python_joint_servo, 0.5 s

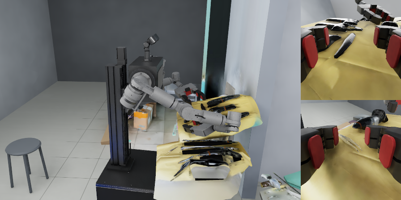R joints -32 100 -105 18 73 -104 54, 383 -14 -8, -55 77 -34, 74 63 24, 72. L joints -74 -67 43 -92 -115 105 99, 427 347 50, 45 -89 -7, -85 -41 -33, 106. Torso joints 455. Base. Camera 408 -1746 804, -16 92 -34, 98 17 0
right.servo_j([-0.557, 1.747, -1.837, 0.308, 1.273, -1.821, 0.945])
right.gripper.move(0.072)
left.servo_j([-1.300, -1.162, 0.747, -1.611, -2.009, 1.825, 1.733])
left.gripper.move(0.106)
torso.move(0.455)
base.move(0.000, 0.000, 0.000)

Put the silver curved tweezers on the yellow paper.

right.servo_j([-0.545, 1.745, -1.862, 0.308, 1.303, -1.830, 0.962])
right.gripper.move(0.000)
left.servo_j([-1.294, -1.152, 0.730, -1.653, -2.033, 1.819, 1.685])
torso.move(0.443)
